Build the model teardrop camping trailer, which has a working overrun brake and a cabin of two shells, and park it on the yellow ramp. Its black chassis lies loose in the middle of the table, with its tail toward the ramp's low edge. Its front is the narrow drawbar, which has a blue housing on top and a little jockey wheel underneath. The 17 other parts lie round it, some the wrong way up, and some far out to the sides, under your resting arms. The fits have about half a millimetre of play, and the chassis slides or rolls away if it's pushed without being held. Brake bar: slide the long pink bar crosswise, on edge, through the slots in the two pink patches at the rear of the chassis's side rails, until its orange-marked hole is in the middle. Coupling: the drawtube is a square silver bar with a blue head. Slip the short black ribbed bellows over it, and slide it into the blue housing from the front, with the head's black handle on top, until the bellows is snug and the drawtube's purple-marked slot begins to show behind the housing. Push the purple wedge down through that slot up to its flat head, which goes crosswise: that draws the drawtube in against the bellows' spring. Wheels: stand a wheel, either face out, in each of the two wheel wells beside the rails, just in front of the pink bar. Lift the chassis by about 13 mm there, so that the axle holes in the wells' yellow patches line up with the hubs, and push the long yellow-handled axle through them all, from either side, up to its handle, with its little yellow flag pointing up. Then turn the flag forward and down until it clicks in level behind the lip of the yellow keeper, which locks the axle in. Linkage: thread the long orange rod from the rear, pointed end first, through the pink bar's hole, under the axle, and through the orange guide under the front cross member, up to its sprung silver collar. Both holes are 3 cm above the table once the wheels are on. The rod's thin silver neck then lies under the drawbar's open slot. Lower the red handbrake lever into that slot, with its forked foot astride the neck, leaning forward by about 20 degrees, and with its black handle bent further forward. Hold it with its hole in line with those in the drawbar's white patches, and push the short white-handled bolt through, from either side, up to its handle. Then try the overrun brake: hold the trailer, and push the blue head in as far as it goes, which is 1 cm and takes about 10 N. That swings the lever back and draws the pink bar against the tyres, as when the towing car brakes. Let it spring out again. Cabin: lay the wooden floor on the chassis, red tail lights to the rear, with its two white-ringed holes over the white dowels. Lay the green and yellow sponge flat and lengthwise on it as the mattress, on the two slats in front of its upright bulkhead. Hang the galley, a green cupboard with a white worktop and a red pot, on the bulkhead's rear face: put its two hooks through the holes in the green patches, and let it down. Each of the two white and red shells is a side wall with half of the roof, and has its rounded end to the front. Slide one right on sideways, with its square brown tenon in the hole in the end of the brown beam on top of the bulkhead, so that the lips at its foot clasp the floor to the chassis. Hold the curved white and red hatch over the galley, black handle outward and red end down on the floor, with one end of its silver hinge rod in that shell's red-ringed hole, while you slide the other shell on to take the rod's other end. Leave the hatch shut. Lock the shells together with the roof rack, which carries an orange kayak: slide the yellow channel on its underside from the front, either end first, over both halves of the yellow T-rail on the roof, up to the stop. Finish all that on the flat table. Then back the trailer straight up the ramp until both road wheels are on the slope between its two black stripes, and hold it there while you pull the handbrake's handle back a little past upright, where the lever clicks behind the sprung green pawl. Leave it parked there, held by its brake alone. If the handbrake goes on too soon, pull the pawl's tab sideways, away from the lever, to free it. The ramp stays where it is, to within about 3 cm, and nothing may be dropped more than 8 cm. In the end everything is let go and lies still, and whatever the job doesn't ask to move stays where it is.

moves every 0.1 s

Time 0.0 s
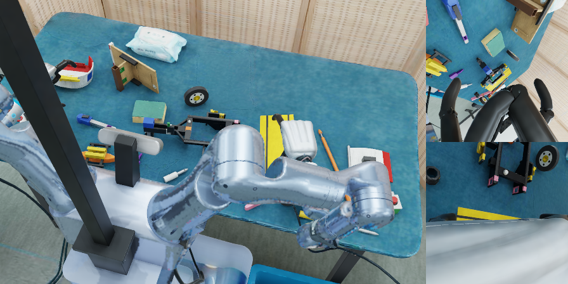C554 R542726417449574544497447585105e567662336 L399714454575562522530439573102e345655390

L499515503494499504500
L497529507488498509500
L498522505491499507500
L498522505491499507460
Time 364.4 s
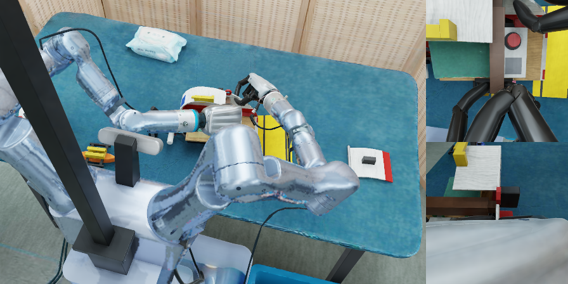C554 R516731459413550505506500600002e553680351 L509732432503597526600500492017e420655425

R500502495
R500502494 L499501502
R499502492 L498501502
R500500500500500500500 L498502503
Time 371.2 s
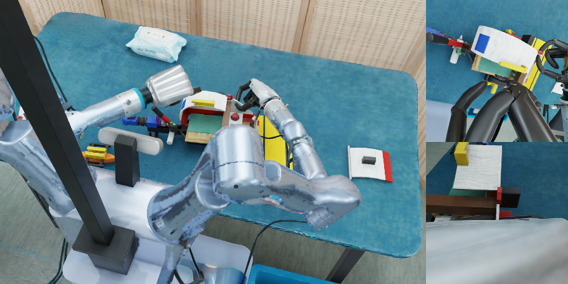C554 R516731454413549508508498600002e553682344 L479709439537591515587460528026e385661423

R498504497 L478495509498492491500
R498504497 L479495508498492491500e478512485
R499504497 L473494509496490487500
R499504498 L478497509497492491500
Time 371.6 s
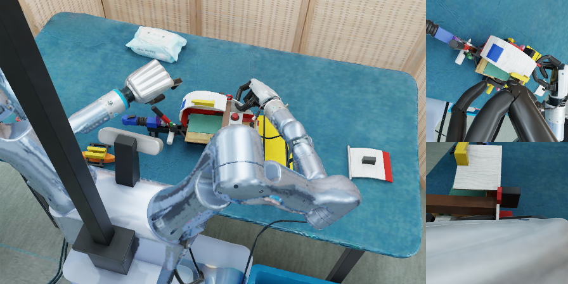C554 R516731454413549508508498600002e553682344 L469708443548586516576450541026e375666417

R499504498 L481497507498494492500
R499504497 L479496506497493490500
R498504497 L476497508498492491500
R498504498 L487496505500495494500
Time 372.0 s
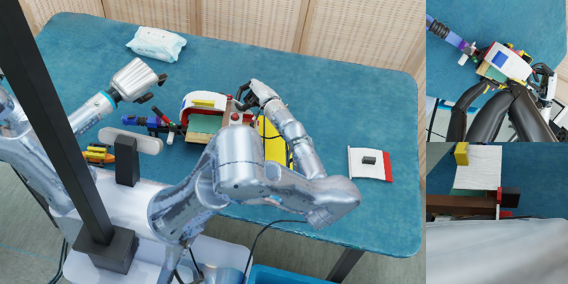C554 R516731454413549508508498600002e553682344 L461708445556581517566444550026e369668412

R499504498 L490497504500496495500
R499504497 L490497503499497495500
R499504497 L489498504499496495500
R499504498 L491497504499497496500
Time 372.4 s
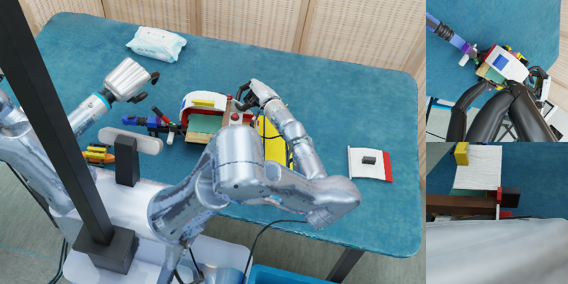C554 R516732454413549508508498600002e553682344 L457708446560578518560441554027e367669409

R499504498 L493497503499497496500
R499504498 L493496503500498497500
R499504497 L493497502500498497500
R498504497 L493497503500497497500
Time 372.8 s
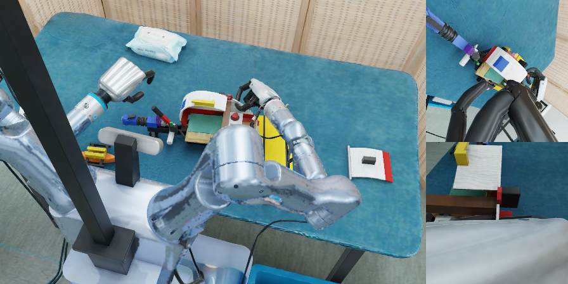C554 R516732454413549508508498600002e553682344 L455708446562576519557440556027e366670408

R498504498 L495497503500498497500
R499504498 L498497501
R499504498 L499497501
R499504498 L500497502
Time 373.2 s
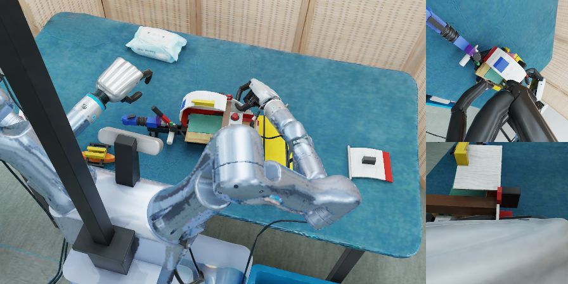C554 R516732454413549508508498600002e553682344 L453708446563575519555439558027e365670407

R499504498 L500496502
R499504498 L500496502
R499504498 L501497501
R499504497 L501498500
R499504498
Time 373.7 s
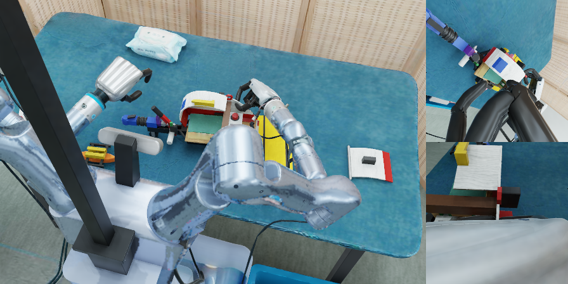C554 R516732454413549508508498600002e553682344 L453708447563575520555439557027e365670407

R499504498
R499504498
R500501499500500500516 L486501503498495494500
R502499501501501500516 L471502505495490488500
R502499501500501500510 L475504505497492493500
R502498502 L476504504497492493500
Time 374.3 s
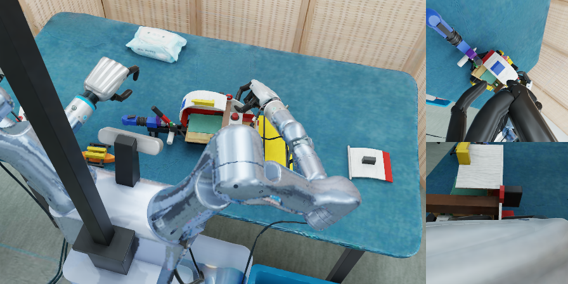C554 R516732453413549508509499600010e553682344 L445708448570567523540436565027e362672402

R502498502 L470505504495490488500
R501498502 L475506503497492493500
R505495501 L476506502497493493500
R509492501 L470506503495491488500
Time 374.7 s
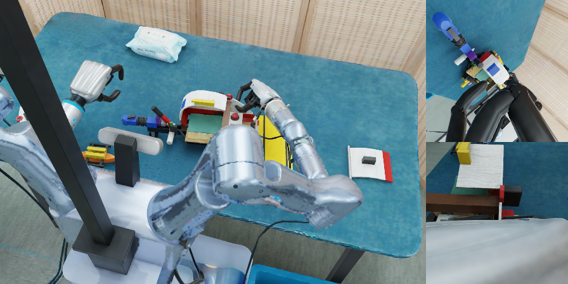C554 R517731453413549508508499600010e554681344 L435709450577557528522435572027e359674397

R509493501 L474506503497492493500
R512489500 L475507502497492493500
R517483499 L470508501495490489500
R515486500 L474507502496492493500
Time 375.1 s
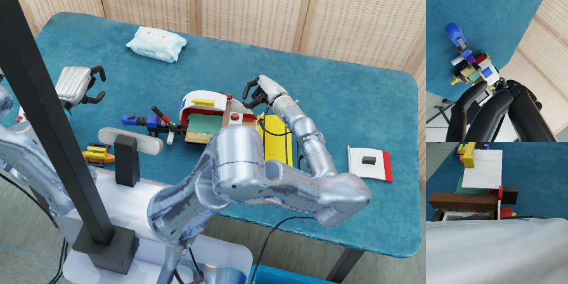C554 R522727453413549508509498600011e557678343 L425711450581548534505437578027e356675391

R520498496500501494500 L477506501497493493500
R528506490499500489500 L473507501497492491500
R532507491499501488500 L472508501496491492500
R530506491499501488518e513482495 L474508501496492492500
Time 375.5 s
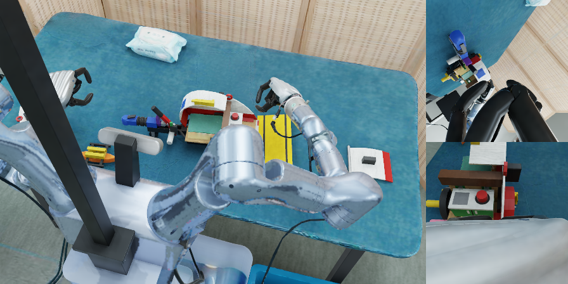C554 R532728450421561508509498600014e561673341 L415713451583539540489441580027e354675386

R531507489499501487518 L473509500496492491500
R534507489499502487511 L472509500496492492500
R534508489498501487500 L472509500496491492500
R534508489498501486500 L470510500496491492500
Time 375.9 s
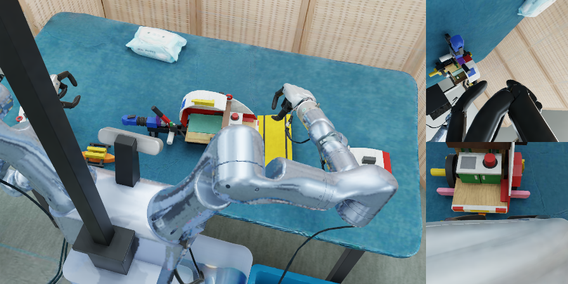C554 R545732445433574507510499600026e565666339 L405716451583530548472449581027e353675382

R534508490499501486500 L471511499496491492500
R533507490499500486500 L472511498496492492500
R534507489499501487500 L471512498496492491500
R535507489499502486500 L471512498496492492500
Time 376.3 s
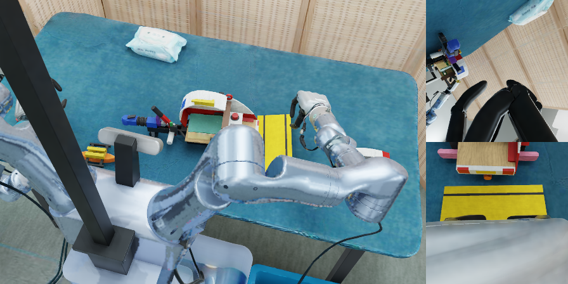C554 R558735441449586506510499599026e568660338 L394720450580521556456458579027e351675378

R534507489498501486500e506483503 L471513498495492492500
R534506490498501487500e503490501 L471513498495491491500
R532507491499502489500 L471513498496491492500
R535508489499501486500 L471514497496492492500
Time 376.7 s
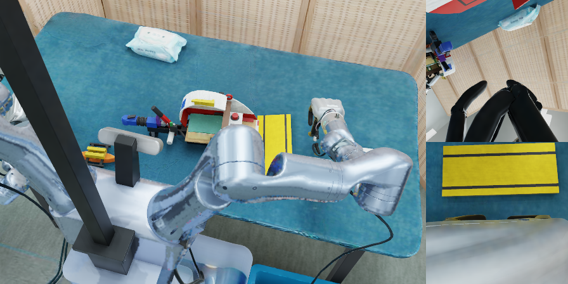C554 R571738436466594504511500599026e570655339 L383725449576513564442469575027e350674374

R535508489499501486500 L470516497495492491500
R534507489499502487500 L471516497495492492500
R533507489499502487500 L471517496496492492500
R534508489499501487500 L470518496496492491500
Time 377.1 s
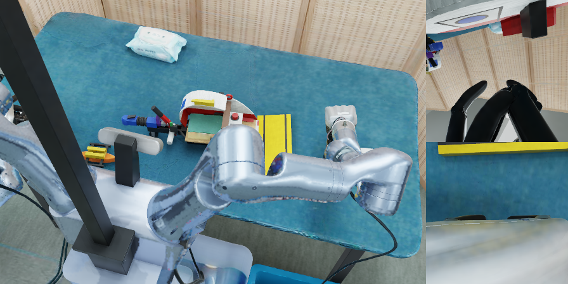C554 R585742432484599502512500599026e570655338 L372731448570506572430483569027e348672371

R533507490499501487500 L471519496495492492500
R533508489498501487500 L474519497495493493500
R532508490499502488500 L477518497496493493500
R529507490499501488500 L479516497497494495500
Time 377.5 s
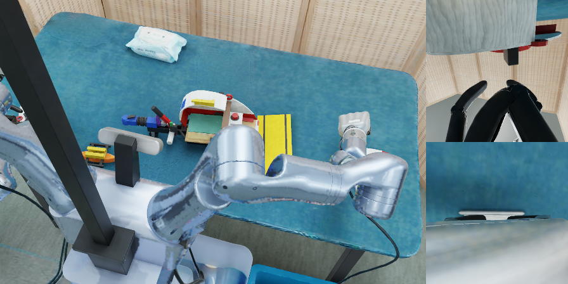C554 R598745428502600500513500599026e569658338 L363738447563503578422494563027e348672370

R518505493499501492500 L486512497498496497500
R515503495500501494500 L491511498498498497500
R515503496500501494500 L492511498498498497500
R515503495499500494500e499502505 L492511498
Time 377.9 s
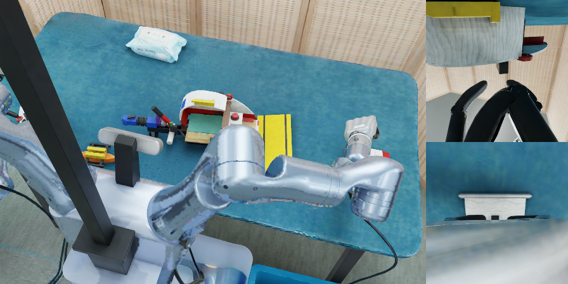C554 R604747425512599499514500599026e568660338 L359742447560502580420499560027e348672369

R511502497500500496500e500500505 L494509498499498499500
R510500499500500496500 L495507499
R509500499500500496500 L496506499499499499500
R507501499500500497500 L496505499499499499500
